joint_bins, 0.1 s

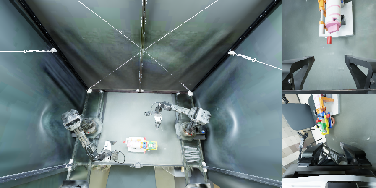R joints -29 0 27 45 85 -28, 2 -161 182, -74 10 -67, 65 -18 -74, 63. L joints -55 -4 29 40 71 -63, -166 196 167, 36 -49 -79, -90 2 -43, 63. Camera -196 16 1252, 43 -2 -90, 1 -100 3

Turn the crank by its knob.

127 128 127 128 129 128 255 127 127 127 127 130 128 255
